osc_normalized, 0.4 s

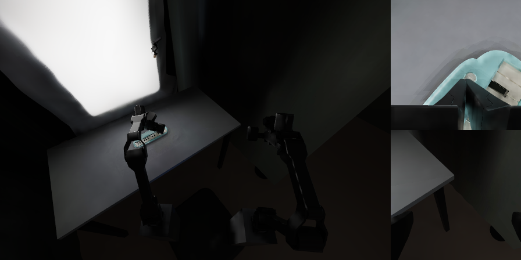R 353 -256 280, 77 -1 -64, -2 -100 -1, 86. L 539 355 52, 53 -17 -83, -29 -96 1, 0. Camera -112 38 863, 62 4 -78, 5 -100 -1

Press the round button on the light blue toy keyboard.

[0.000, 0.000, 0.000, 0.000, 0.000, 0.000, -1.00, -0.039, 0.035, 0.014, 0.000, 0.000, 0.000, 1.00]
